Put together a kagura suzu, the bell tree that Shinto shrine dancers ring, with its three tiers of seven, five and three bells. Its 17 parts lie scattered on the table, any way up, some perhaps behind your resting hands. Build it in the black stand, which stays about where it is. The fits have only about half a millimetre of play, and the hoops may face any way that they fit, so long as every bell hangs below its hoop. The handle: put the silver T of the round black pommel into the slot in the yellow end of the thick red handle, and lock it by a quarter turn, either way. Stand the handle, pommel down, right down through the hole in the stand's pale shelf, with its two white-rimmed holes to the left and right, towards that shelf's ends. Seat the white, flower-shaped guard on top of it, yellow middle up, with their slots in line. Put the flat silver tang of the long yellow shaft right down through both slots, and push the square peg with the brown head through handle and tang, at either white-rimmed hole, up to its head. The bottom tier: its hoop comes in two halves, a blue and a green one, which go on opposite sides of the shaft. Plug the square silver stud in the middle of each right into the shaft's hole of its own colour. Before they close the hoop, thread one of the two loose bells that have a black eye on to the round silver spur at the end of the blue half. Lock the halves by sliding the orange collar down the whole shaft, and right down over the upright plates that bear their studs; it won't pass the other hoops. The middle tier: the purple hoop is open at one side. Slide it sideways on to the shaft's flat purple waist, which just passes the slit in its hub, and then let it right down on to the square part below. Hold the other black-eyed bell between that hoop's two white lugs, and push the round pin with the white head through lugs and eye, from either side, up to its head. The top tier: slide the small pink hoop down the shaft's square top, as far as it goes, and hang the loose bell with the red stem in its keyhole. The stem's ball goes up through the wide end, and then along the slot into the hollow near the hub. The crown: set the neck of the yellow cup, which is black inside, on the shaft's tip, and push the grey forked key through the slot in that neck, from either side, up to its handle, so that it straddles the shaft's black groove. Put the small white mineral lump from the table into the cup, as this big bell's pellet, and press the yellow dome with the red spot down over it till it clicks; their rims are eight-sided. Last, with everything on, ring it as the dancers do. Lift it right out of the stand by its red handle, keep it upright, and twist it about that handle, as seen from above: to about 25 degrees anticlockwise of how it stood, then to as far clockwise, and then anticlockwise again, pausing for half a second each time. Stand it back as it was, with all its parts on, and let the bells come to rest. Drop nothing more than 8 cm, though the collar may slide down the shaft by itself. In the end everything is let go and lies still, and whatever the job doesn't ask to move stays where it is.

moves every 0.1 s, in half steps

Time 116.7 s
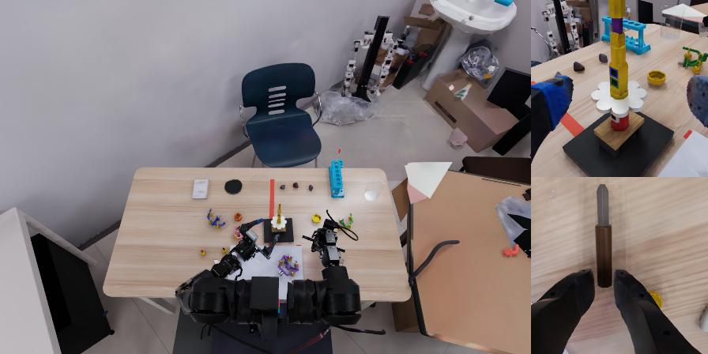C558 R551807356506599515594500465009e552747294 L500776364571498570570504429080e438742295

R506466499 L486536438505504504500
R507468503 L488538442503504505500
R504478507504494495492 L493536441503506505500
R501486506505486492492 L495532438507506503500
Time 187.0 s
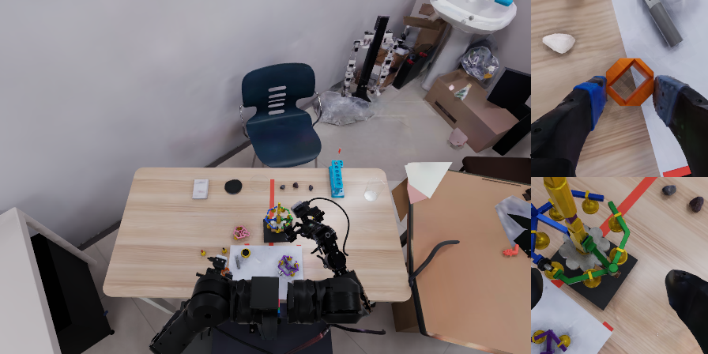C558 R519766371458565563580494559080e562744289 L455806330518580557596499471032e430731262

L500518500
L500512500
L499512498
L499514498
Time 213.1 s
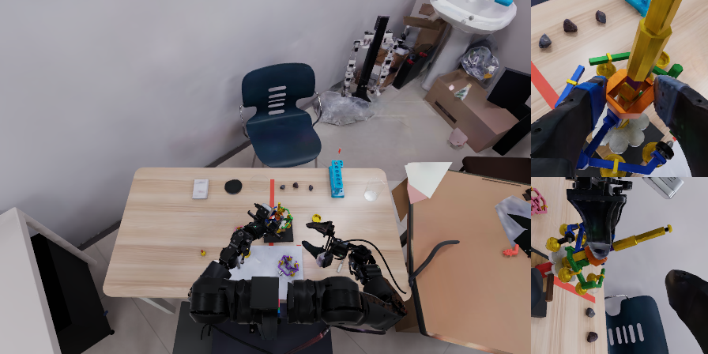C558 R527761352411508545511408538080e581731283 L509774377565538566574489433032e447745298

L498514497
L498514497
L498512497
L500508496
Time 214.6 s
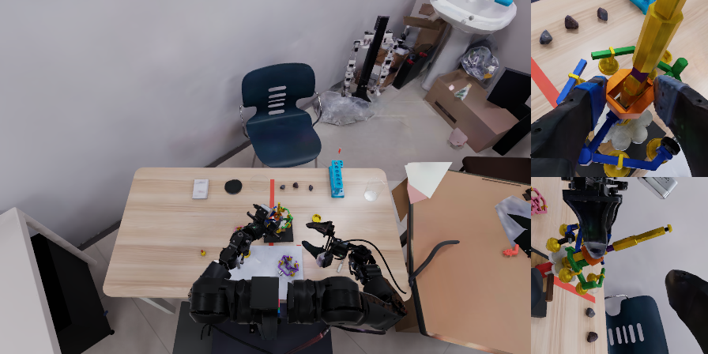C558 R527761352411508545511408538080e581731283 L508775377565538566574488434032e447745298

L496498500
L500502500
L502504499
L501502502
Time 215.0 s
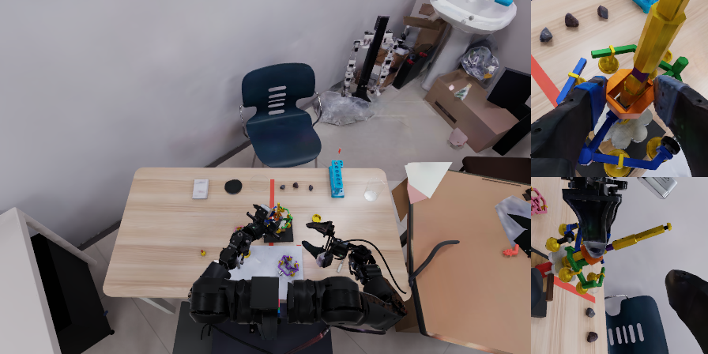C558 R527761352411508545511408538080e581731283 L508775377565539566574488434032e447745297

hold
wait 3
L496498500
L493496500499496498490
L496498500
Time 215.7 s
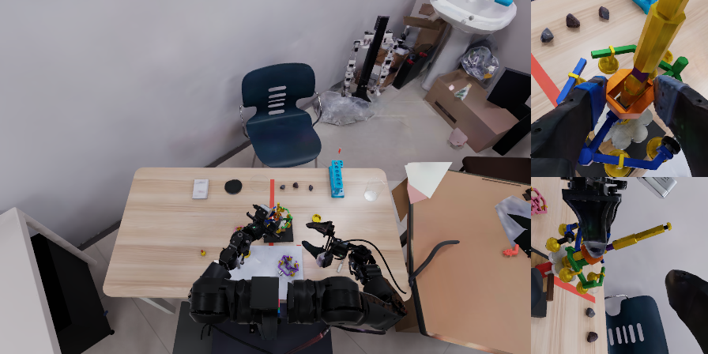C558 R527761352411508545511408538080e581731283 L508775377564538567575487435032e447745297

L502502499
hold
hold
hold
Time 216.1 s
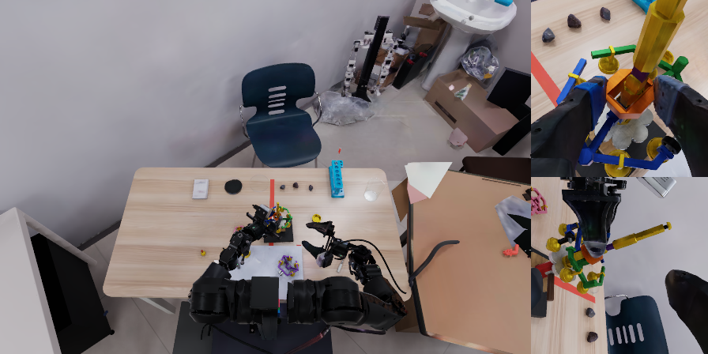C558 R527761352411508545511408538080e581731283 L508775377564538567575487436032e448745297

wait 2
L502498499500500504490
L503494501500500512490
L505488501501500513490
L508482505503500512490
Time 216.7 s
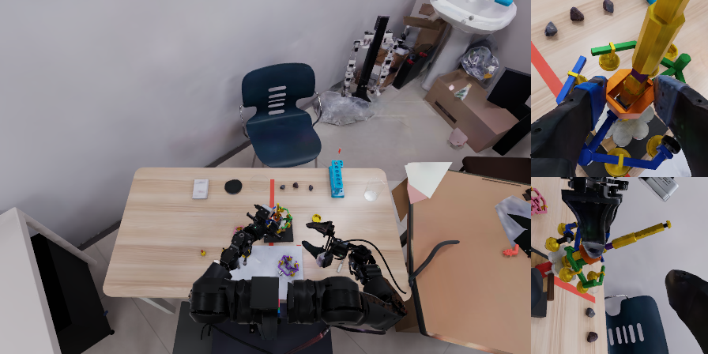C558 R527761352411508545511408538080e581731283 L508776377560543567577491437032e448745297

L509480507503500512490
L509480504503500512490
L507482503504500507490
L505484504
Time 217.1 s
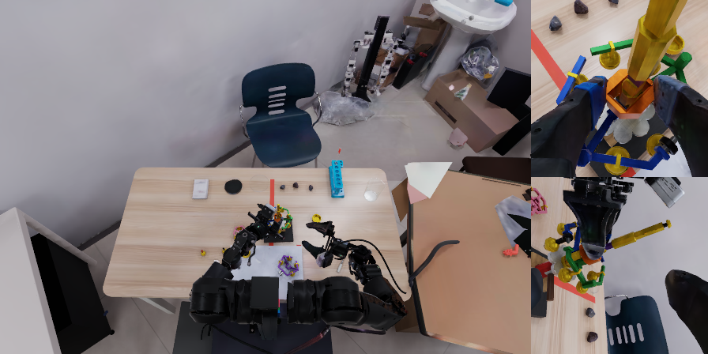C558 R527761352411508545511408538080e581731283 L508776376556548567578496438032e448745298

L504484507
L503484505
L503484505
L503484505
L503488505
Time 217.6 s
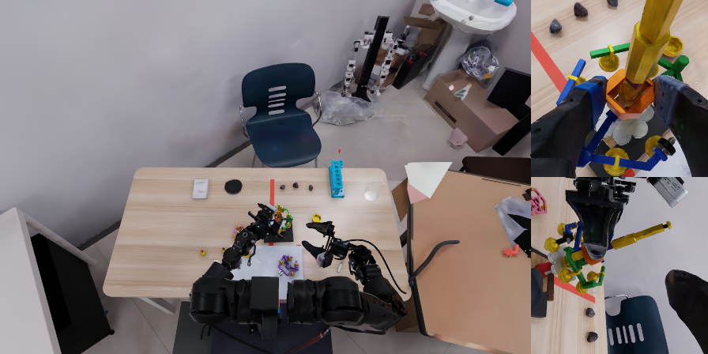C558 R527761352411508545511408538080e581731283 L508775377557547567578496437032e448745298

L503492505
L501494502
hold
hold
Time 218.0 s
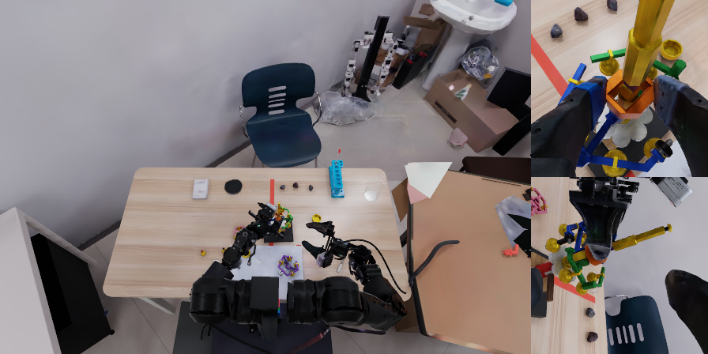C558 R527761352411508545511408538080e581731283 L509774377557547568578497437032e448745298

hold
hold
L497506499499500494490
L493510497498500489490
L492512495497500490490
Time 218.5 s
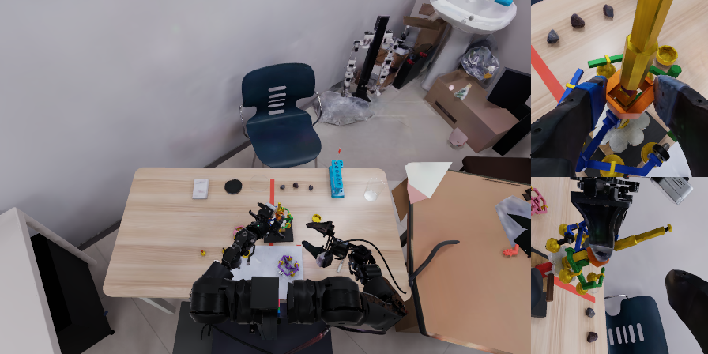C558 R527761352411508545511408538080e581731283 L509773377559544568577494436032e448745298

L491514496498500489490
L492510498500500484490
L493514497498500489490
L495516496
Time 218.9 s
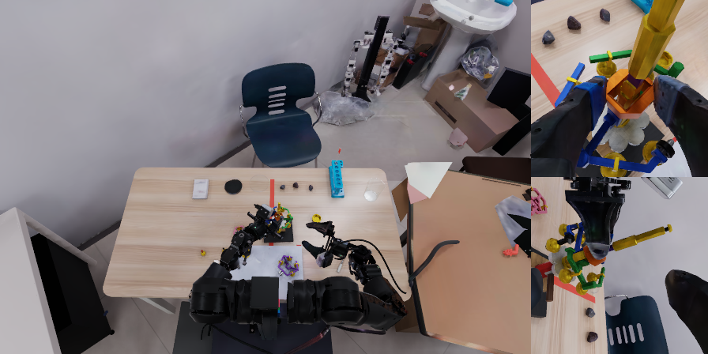C558 R527761352411508545511408538080e581731283 L509774377563539568576489436032e448745297

L500512496
L502512496
L501510497
L499506498
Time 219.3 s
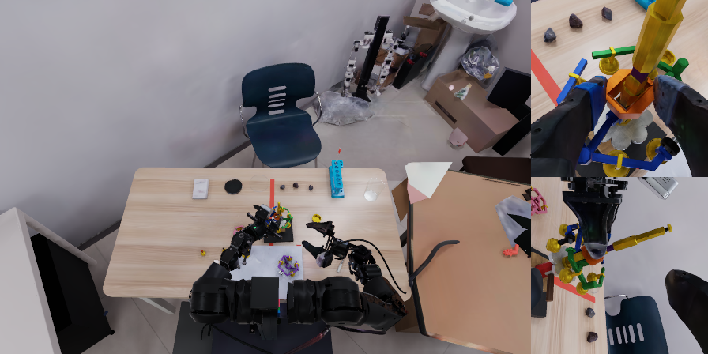C558 R527761352411508545511408538080e581731283 L508775377562539568576488436032e448746297

L501506497
L500506496
L499506498
L500506496
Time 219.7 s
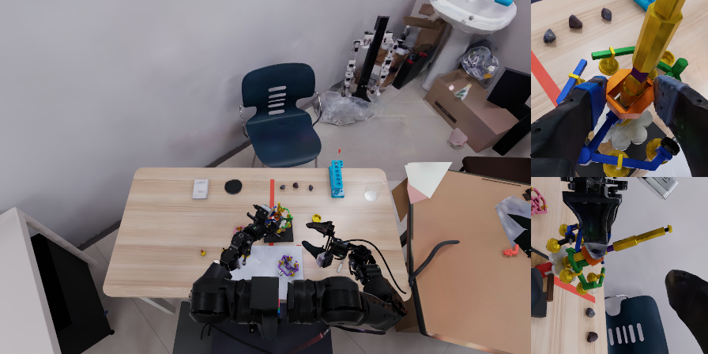C558 R527761352411508545511408538080e581731283 L508775377563538568576488436032e448746297

L501504497
L499504498
L499504498
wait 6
L497498499
L497492502
L498494501
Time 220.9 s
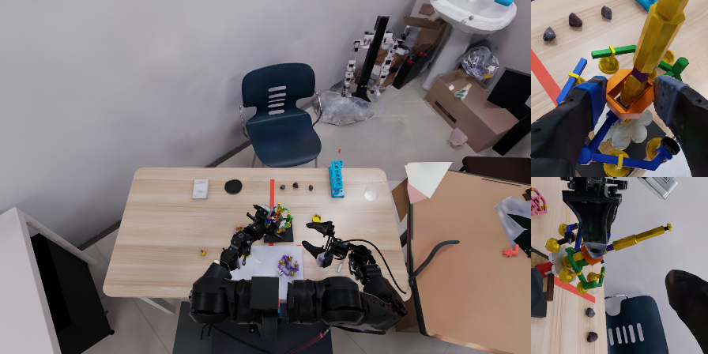C558 R527761352411508545511408538080e581731283 L508775377562539568576488437032e448746297

L501496502
L502498503
L502500503
hold
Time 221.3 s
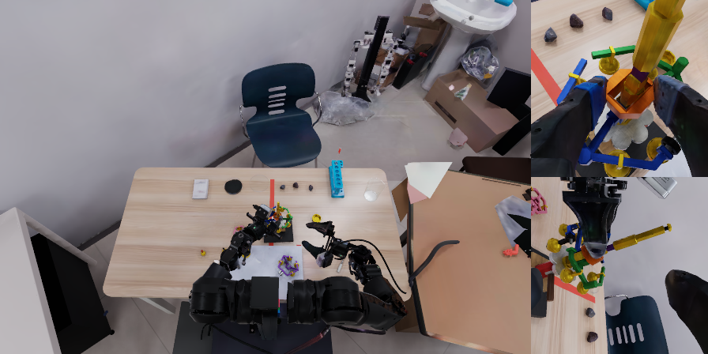C558 R527761352411508545511408538080e581731283 L508775377562538568576488437032e448746297

hold
hold
hold
L499496498497500499490
L495494499496500498490
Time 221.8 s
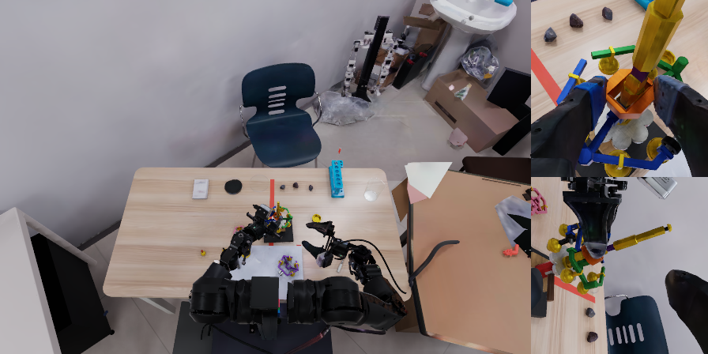C558 R527761352411508545511408538080e581731283 L508775377563539568576487437032e448746297

L497498499
L501500502
hold
hold
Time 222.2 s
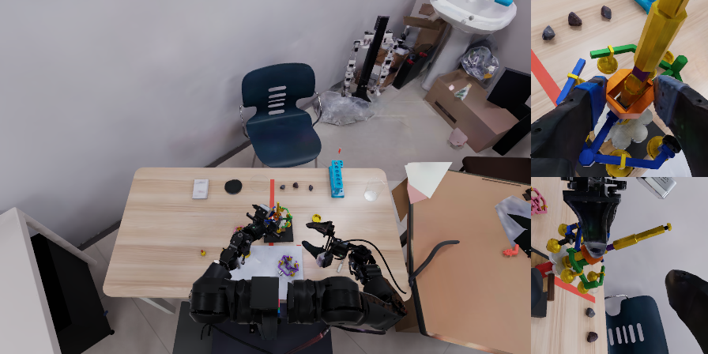C558 R527761352411508545511408538080e581731283 L508775377563539567576486437032e448746297

hold
hold
L497500499501498495490
L499500498502496487490
L498500497502496485490
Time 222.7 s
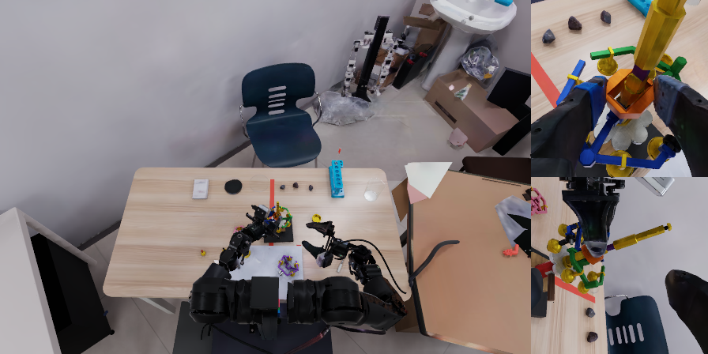C558 R527761352411508545511408538080e581731283 L507775377564535568576484437032e448746296

L498502497501496483490
L500502496501496483490
L500504496500496481490
L502504496498498497490
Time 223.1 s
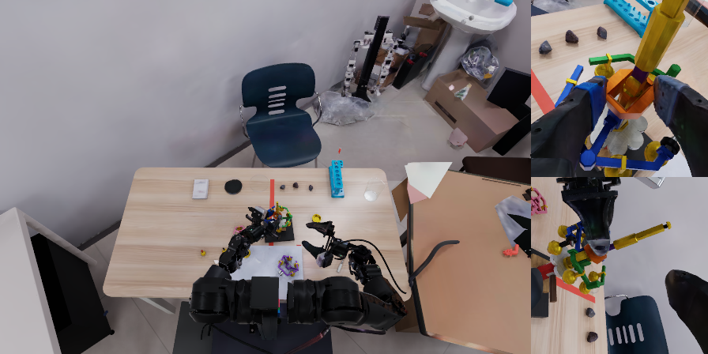C558 R527761352411508545511408538080e581731283 L507774378566526570575478438032e449746296

L506506499496498512490
L511506498496498516490
L511504498498500515490
L512504497496502516490
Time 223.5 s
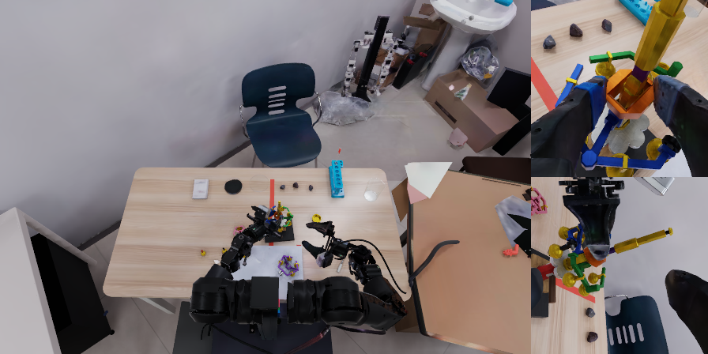C558 R527761352411508545511408538080e581731283 L508775378562533571578483439032e449746296

L512502497497502518490
L511498496498502515490
L510496497499502514490
L507492500501502513490
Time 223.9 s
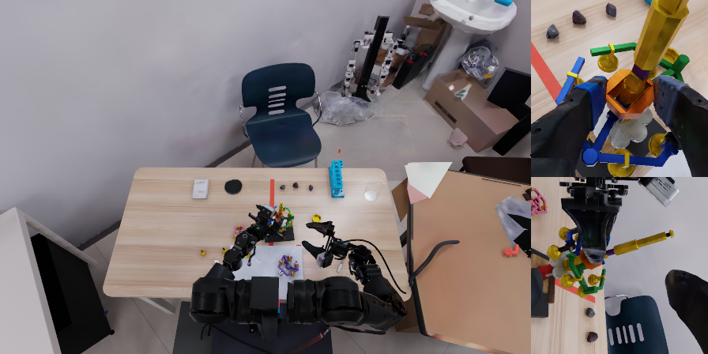C558 R527761352411508545511408538080e581731283 L509776378559541570579490439032e450746297

L508492502501500513490
L505492501499500514490
L508486502501502513490
L509486504502502515490
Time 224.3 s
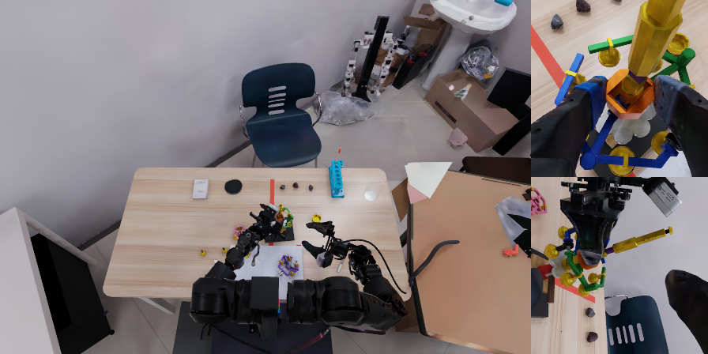C558 R527761352411508545511408538080e581731283 L509777377553550568580499439032e450746298

L509486504502500515490
L505490501501500506490
L500494500501502497490
L498494501
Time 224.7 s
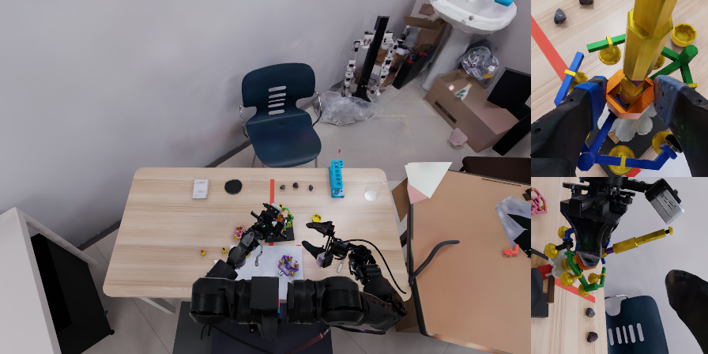C558 R527761352411508545511408538080e581731283 L510778377550554568579503439032e451746299

L500492500503502493490
L500492500504500491490
L502494499503500493490
L502494499
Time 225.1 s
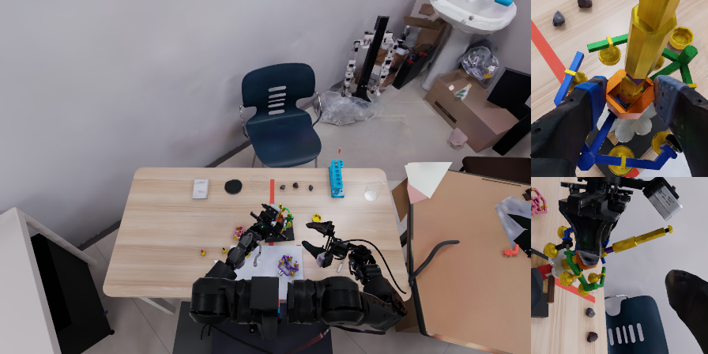C558 R527761352411508545511408538080e581731283 L510778377551552568579502439032e450746299

L502492499
L501492502
L503492501
L502492499
L502494499
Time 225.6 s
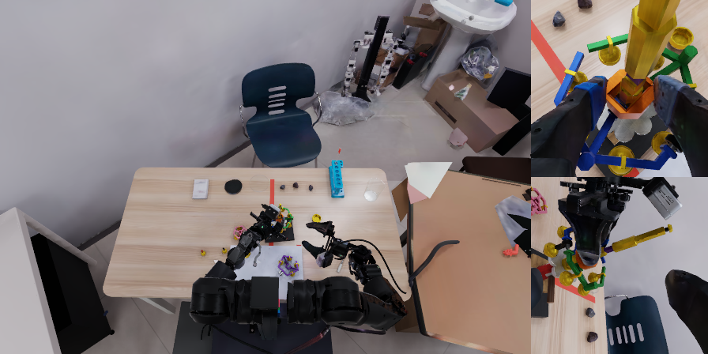C558 R527761352411508545511408538080e581731283 L509778377552552568579501439032e450746299

hold
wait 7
L501498502500500500514
L500500500
L498500501500500500520
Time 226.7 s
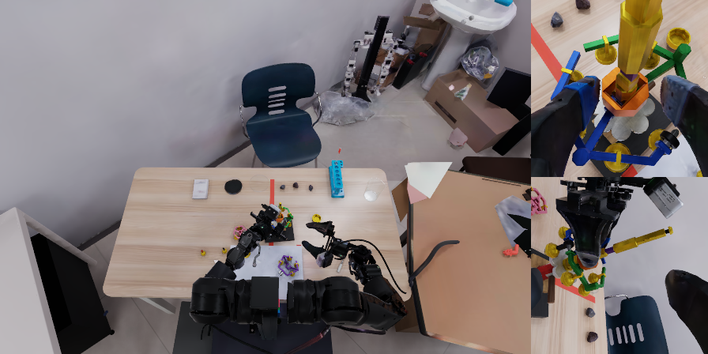C558 R527761352411508545511408538080e581731283 L510777377552551568579501439043e450746298

L495502503501498502509
L497502502
L497502502
L497502502
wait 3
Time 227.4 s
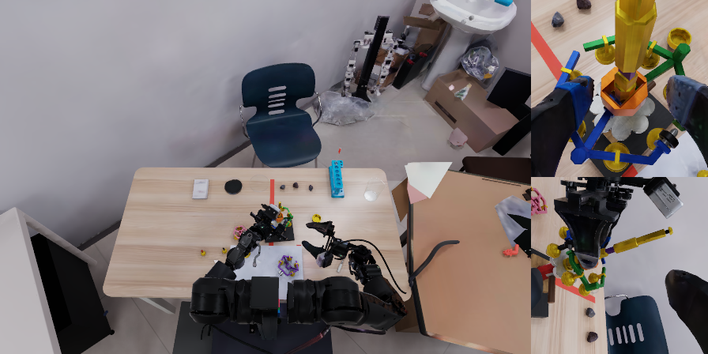C558 R527761352411508545511408538080e581731283 L509777377552551568579501439051e450746298

hold
hold
R493502504492510507460 L489488481
R486504511483518515460 L475476462
R480506510481520519465 L460474449500502500529
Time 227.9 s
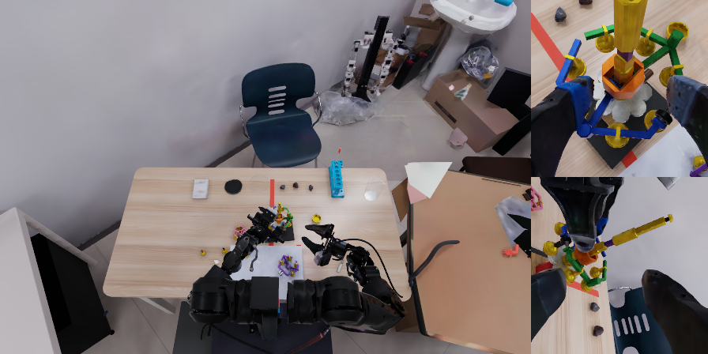C558 R527761354414507551518411543043e580731282 L506775372552551568579501439057e446745294

R479506508481520519484 L453476449499504498529
R486502504488512512495 L470486469500502500517
R485502507487512513500 L477488477
R485504514481520516500 L472488473
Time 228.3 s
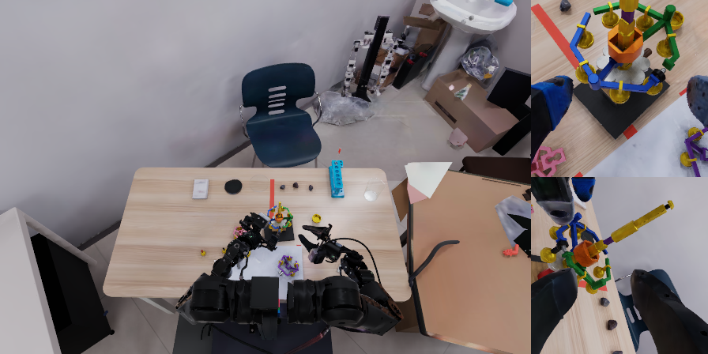C558 R524762356420505560531418549032e577734279 L499773365552552568579501439080e439743288

R478506513476524519500 L472494477
R477506512476524519500 L488494488501502497500
R479504512477524521500 L494494494
R479504512477524521500 L489496490
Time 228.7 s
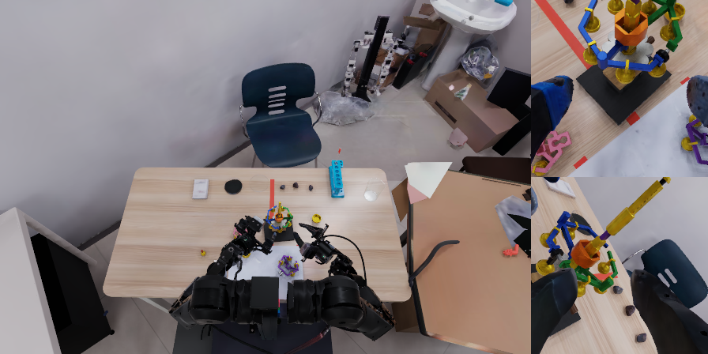C558 R521763360432507573550432554032e573737277 L495772363552552568579501439080e435741284

R481504511481520519500 L470506474500504500500
R481502511483518517500 L455512460
R486502511485516514500 L450518455
R485500509485516514500 L454522458
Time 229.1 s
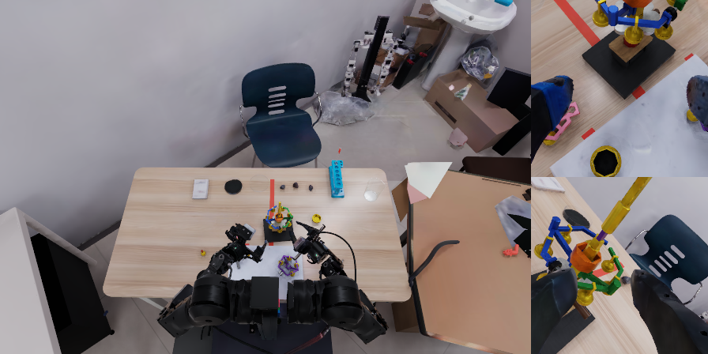C558 R518764362441510580563444554032e568740275 L487775356553552567578501437080e429736278

R486502508485518514500 L454528458500504500500
R484502508485516514500 L451534457
R485502509485516514500 L449542458
R487500513486518515500 L449544458498502501500
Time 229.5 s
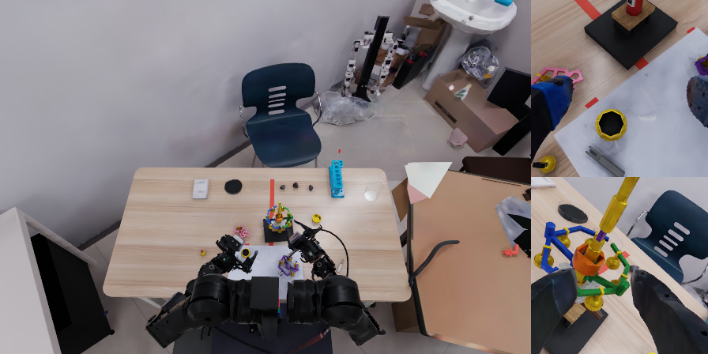C558 R516765365449514585573455551032e563743274 L478781348555550567577500436080e424731273

R487498513488516514500 L453542461
R485500514484520516500 L471526478
R483502517481524519500 L490510492
R476500519480524521500
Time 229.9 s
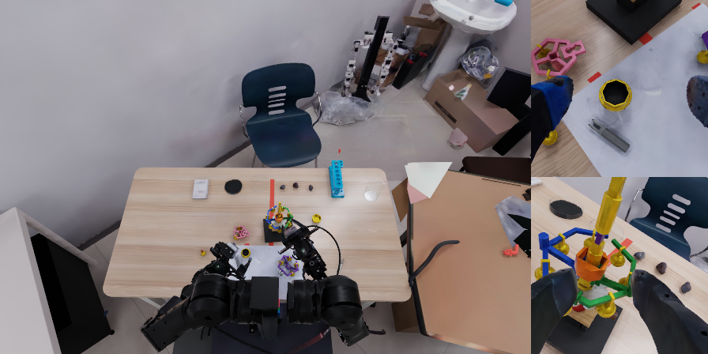C558 R513767367460521589584470545032e556745273 L473785344555552566577500436080e423728271

R478500518477524521500
R479500520477526521500e443514506
R480498521480526521500
R481502523480526521500
